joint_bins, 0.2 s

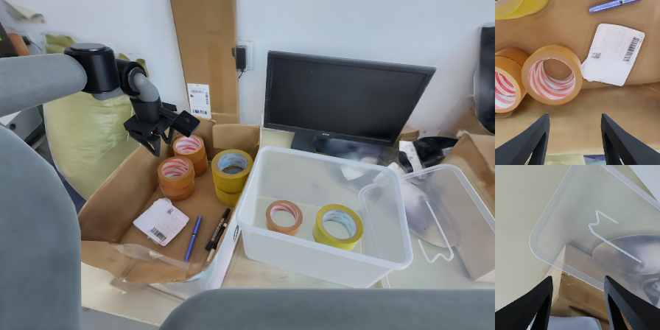R joints -91 109 -92 -115 -11 -30 -68, 266 -392 287, 0 0 -100, 89 46 0, 44. L joints -60 64 -58 -102 -11 5 -78, 504 265 233, 1 0 -100, -93 37 -1, 44. Torso joints 640. Base. Camera 64 58 620, 70 0 -72, 0 -100 0

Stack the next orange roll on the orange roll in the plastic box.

128 128 128 128 128 128 128 129 142 126 131 147 119 115 137 129 128 128 128 128
